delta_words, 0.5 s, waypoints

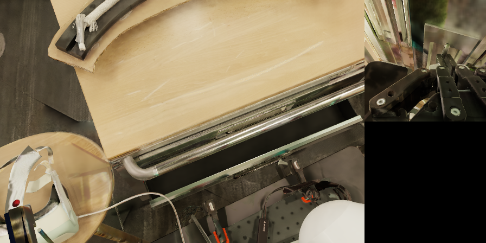R 274 1069 223, -84 -27 46, -14 94 31, 6. Camera 798, 0 95 31, 100 0 0

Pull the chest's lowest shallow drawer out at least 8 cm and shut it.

R left 12 away 31 tipaway 0 close 6
